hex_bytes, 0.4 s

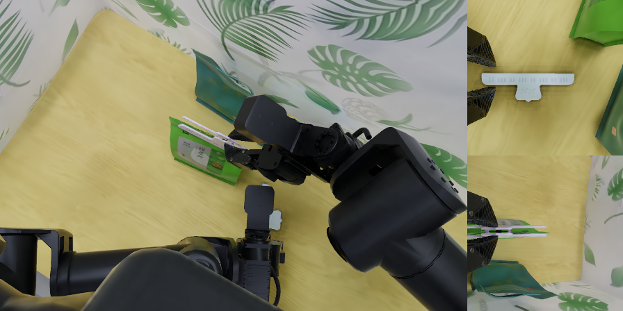R -1 723 149, -56 79 25, 41 0 91, 12. L 56 934 -20, 10 99 14, 99 -9 -7, 29. Camera 987, 0 98 17, 100 0 0

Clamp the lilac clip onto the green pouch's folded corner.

7FE7F97FF80F800805FFF800800800800800800AE9
